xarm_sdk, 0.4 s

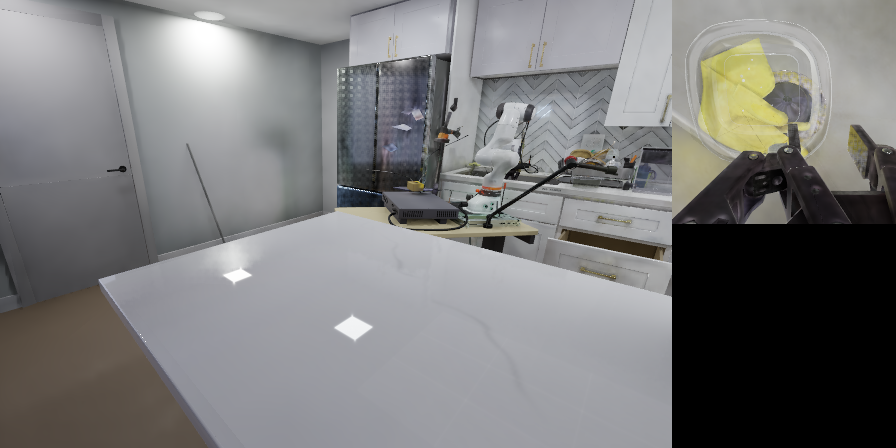R 421 415 -63, 10 9 -99, -98 20 -8, 40. Camera -1255 -1826 404, 13 94 -31, 99 -14 0
arm.set_servo_cartesian([421.5, 414.7, -62.9, -175.3, 6.4, -101.1])
arm.set_gripper_position(392)

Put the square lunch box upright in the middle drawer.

arm.set_servo_cartesian([413.7, 425.5, -108.7, -176.2, 6.1, -100.4])
arm.set_gripper_position(394)
